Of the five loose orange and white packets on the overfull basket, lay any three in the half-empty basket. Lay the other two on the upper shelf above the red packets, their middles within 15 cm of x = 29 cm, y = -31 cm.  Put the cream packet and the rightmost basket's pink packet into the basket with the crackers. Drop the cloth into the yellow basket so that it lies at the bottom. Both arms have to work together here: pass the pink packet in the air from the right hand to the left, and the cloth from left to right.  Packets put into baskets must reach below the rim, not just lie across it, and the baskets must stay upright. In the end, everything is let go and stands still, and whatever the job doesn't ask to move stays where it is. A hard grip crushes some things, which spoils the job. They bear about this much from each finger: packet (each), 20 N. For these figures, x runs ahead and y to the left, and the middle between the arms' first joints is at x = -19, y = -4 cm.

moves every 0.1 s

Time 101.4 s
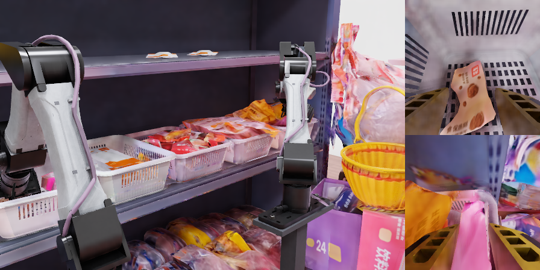C514 R594574618547551572576518438036 L383594476455561565582499557063

R500512495496502500494
R500512495496502500494
R501512494496502500494
R502512494496502500494
R502511494496502500494
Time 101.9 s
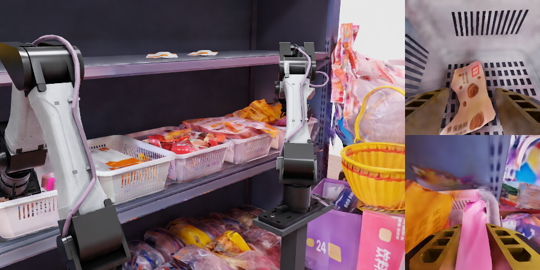C514 R593574618547550572576518438027 L383594476455561565582499557063

R502511494496502500494
R501511495496501500494
R501510495496501500495
R500510495497500500495
R499509496497500501507
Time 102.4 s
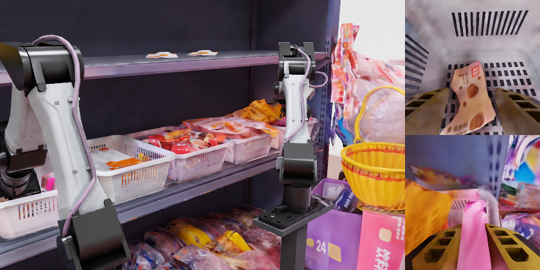C514 R593575618548550572576517437025 L382594476455561566582499557063

R499509496497500501500
R499509496497500501500
R499509496497500501500
R499508496497500500500
R499508496497500500500
R499508497497500500500
R499507497
R500506497
R500506497
R500500499500499499500
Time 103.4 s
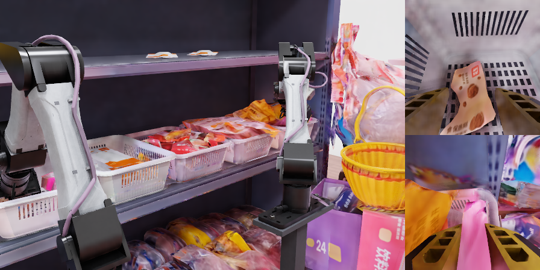C514 R593575618549550571575518436025 L382594476455561566582499557063

R501495501503499497500
R502489503505499496500
R503484505507499494500
R506477508510499492500
R509471511513499490500
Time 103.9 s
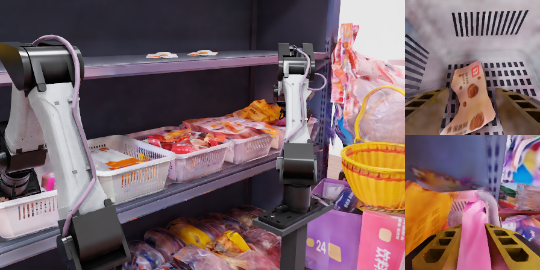C514 R593575618551546573575517437025 L382594476455561566582499557063

R510463512516498488500
R512455513519499487500
R511447511522500486500
R511439509524501485500
R511441508523501487500
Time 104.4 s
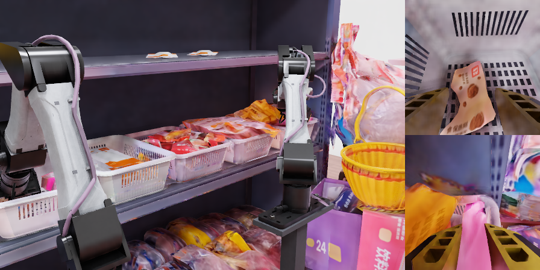C514 R594573619552535578579515440025 L382594476455561566582499557063

R510442507521502489500
R510444507519502491500
R510445507518502492500
R509446507518502493500
R509447507517502494500
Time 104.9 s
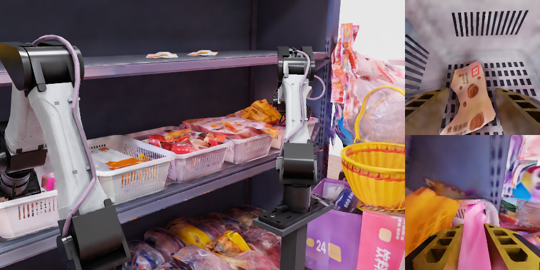C514 R595571619554529579580513441023 L382594476455561566582499557063

R508450507517501495500
R505456506515501497507
R500460507513499498500
R500500500500500500500
R500500500500500500507
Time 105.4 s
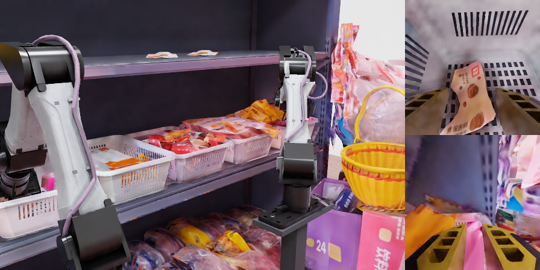C514 R598566619558522579578514439020 L382594476455561566582499557063

R499504499
R498504499
R498504500499499501507
R498504500
R498504500
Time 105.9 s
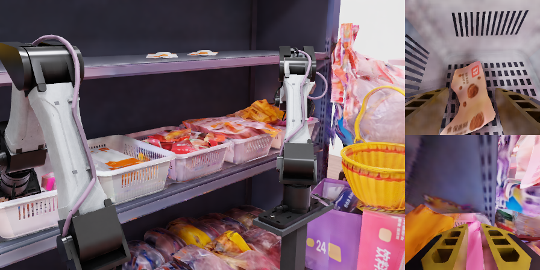C514 R598566619558522579578514439015 L382594476455561566582499557063

R497504500499499501507
R498504500
R498504500
R498504500499499501507
R498504500
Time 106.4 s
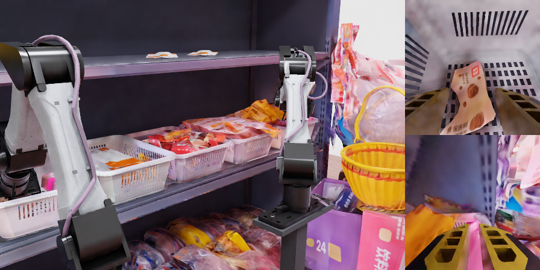C514 R598566619558522579578514439011 L382594476455561566582499557063

R498503500
R498503500499499501507
R498503499
R499502499
R499502499500500500508
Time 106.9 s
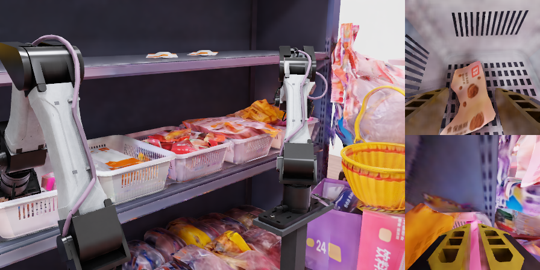C514 R598566619558522579578513439008 L382594476455561566582499557063

hold
hold
hold
hold
hold
R500498501
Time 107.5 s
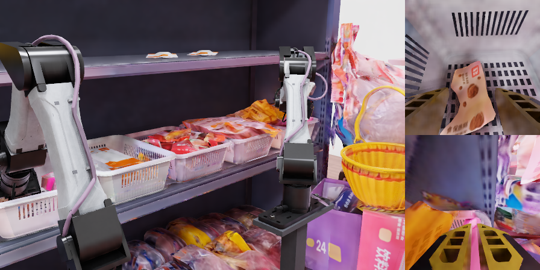C514 R598567619558523578578513439007 L382594476455561566582499557063

R496496495502501503539
R492494490504503506539
R483492481504504508525
R475488475504504508505
R466487470502503507500
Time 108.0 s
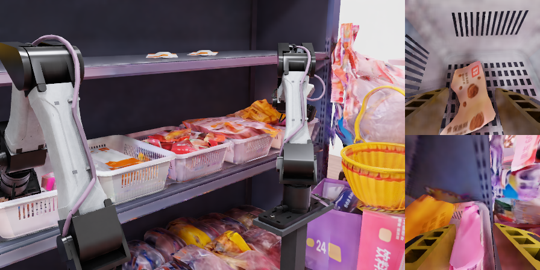C514 R593568612557526578576520438049 L382594476455561566582499557063

R464490467501503507500
R472494472499503505500
R480498478498503503500
R492500487498503501500
R499502492498503500500
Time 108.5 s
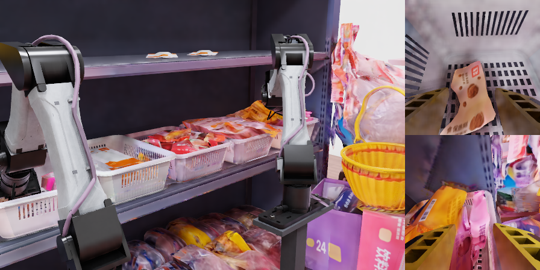C514 R582565604555529579575525439049 L382594476455561566582499557063

R502502495498503500500
R502501496498503500500
R502500496
R502500497
R501498498
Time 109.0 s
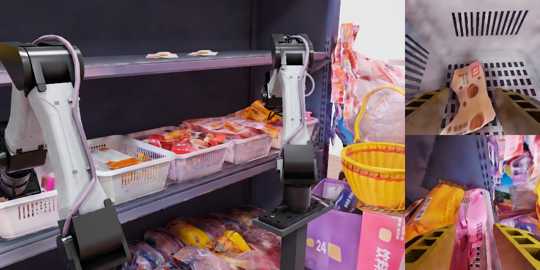C514 R583566603556531577574524437049 L382594476455561566582499557063

R501497499
R500496500
R499495501
R499496501
R499497502
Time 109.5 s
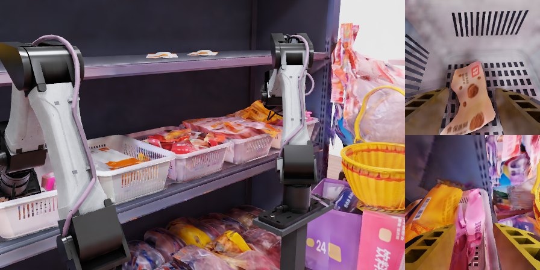C514 R583566603557531576573523436049 L382594476455561566582499557063

R500498502
R500498501
R500498501
R500498501
R500498501
R500498501
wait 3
R502500505
R505500509501499499500
R510501515
R513507519
R514514519
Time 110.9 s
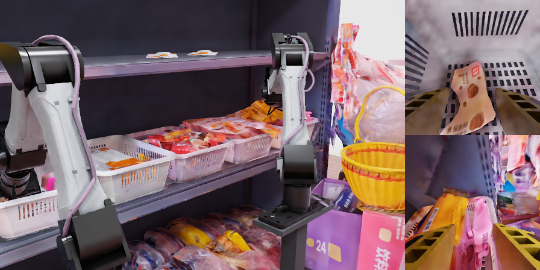C514 R584561607557527578573526437049 L382594476455561566582499557063

R515514517497499499500
R510515510497499499500
R506515507497499499500
R503516504496499499500
R503516504496498499500
R503516504496498499500
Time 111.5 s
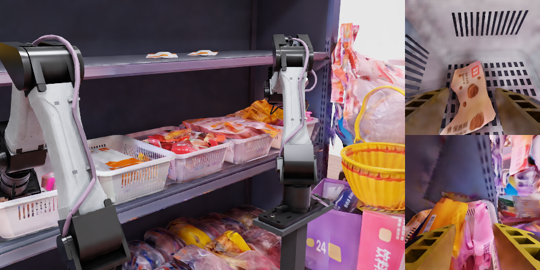C514 R586561610557527578573526437049 L382594476455561566582499557063

R503516504496499499500
R503516503497499500500
R501515501497499500500
R500511500
R499505499
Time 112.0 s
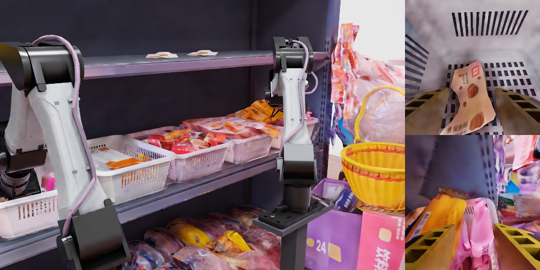C514 R587564611556528578574524437049 L382594476455561566582499557063

R499502499
R500502498
R500502498
R500502498
R500502498
R500502499
hold
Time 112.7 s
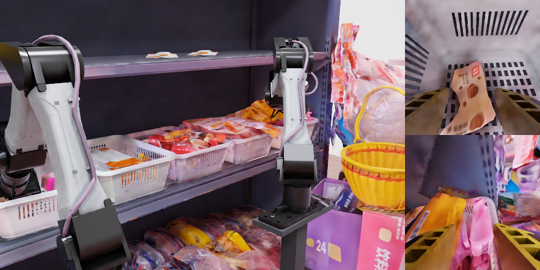C514 R587565611556529578574524437049 L382594476455561566582499557063

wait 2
R499502504497494498495
R498503508495488497495
R503507513492481495500
R508510516489477494500
R512512519488477495500
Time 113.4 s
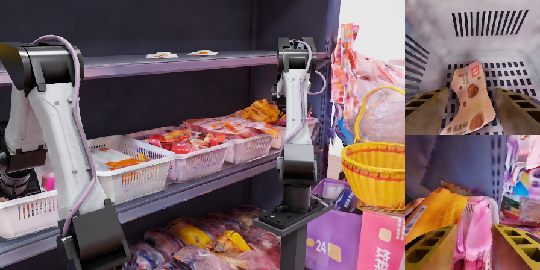C514 R590567613545532583584517448045 L382594476455561566582499557063

R512512521488479497500
R509506520491484499500
R507503517493488499500
R501502511495492500500
R498502507496495500500
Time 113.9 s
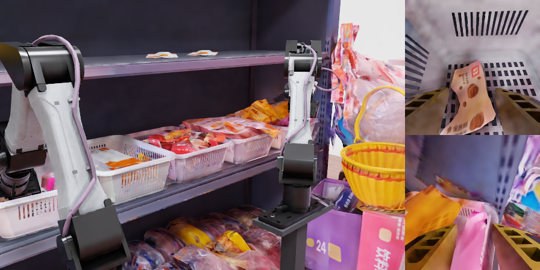C514 R596569619534538586590512459045 L382594476455561566582499557063

R496502504497497500500
R497501504
R498499504
R498498504
R498498503
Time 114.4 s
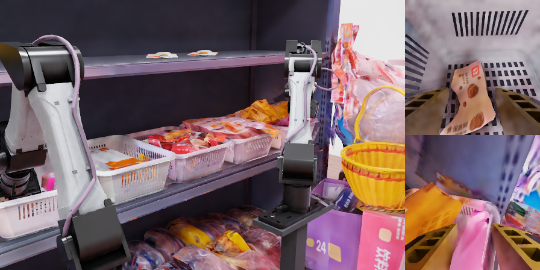C514 R596569619533539586591511460045 L382594476455561566582499557063

R498499502
hold
hold
hold
hold
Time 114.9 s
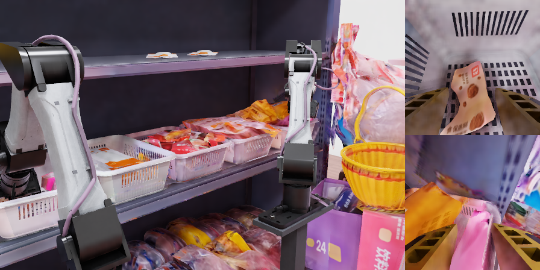C514 R596569619533540586591511460045 L382594476455561566582499557063

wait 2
R500502500499499501500
R500505500498499501500
R499508500496499502500
R498509499496499502500
R498510499495499502500
R499511499495500502500
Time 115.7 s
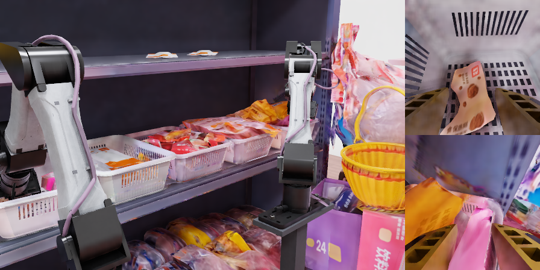C514 R595571620531544584591511461045 L382594476455561566582499557063

R500509499496500502500
R501511498495503503495
R502511497495505504495
R502508498496505503500
R504508495497510504500
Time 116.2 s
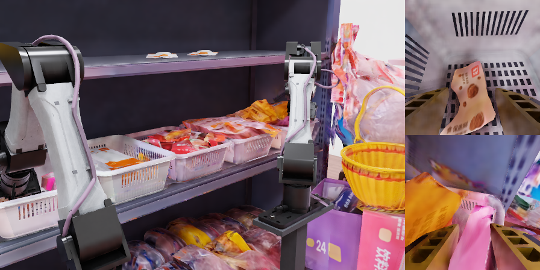C514 R595573620531548582591511459041 L382594476455561566582499557063

R506510493496514504500
R506510493497518505500
R506510492497519505500
R505509492498519504500
R504509493498518504500
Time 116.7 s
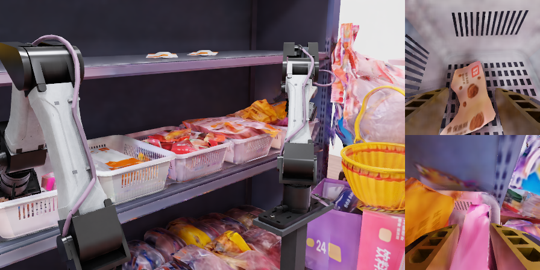C514 R596574620541551576582515445041 L382594476455561566582499557063

R503509494498515503500
R501510495499511503500
R501512494498508502500
R501514494498505501500
R501513495498504501495
